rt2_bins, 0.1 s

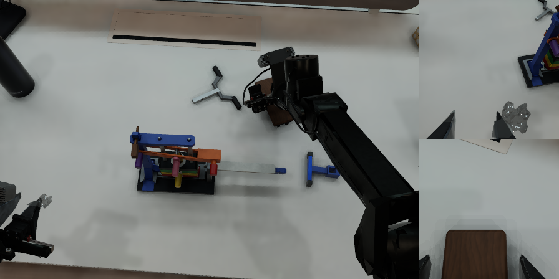R 636 -120 23, 65 25 -71, 36 -93 0, 69. L 287 286 209, 80 -14 -58, -18 -98 0, 32. Camera 149 0 765, 42 2 -91, 5 -100 0

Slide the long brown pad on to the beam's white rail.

0 130 129 127 128 128 128 56 128 128 128 128 128 128 162
